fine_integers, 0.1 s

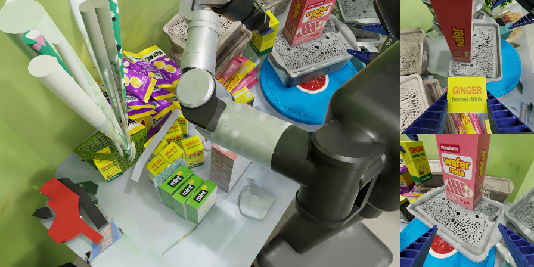R 244 -321 191, 92 26 -28, 28 -96 4, 103. L 420 -90 270, -14 -70 -70, -98 21 -2, 54. Camera -19 517 1014, 35 -29 -89, -64 -77 0
24381,-32113,19128,-23796,-3763,-17852,10340,42022,-9013,26974,15394,-19162,6574,5390

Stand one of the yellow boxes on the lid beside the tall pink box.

24381,-32113,19128,-23796,-3763,-17852,10340,41512,-14894,25969,14976,-19529,6137,4214
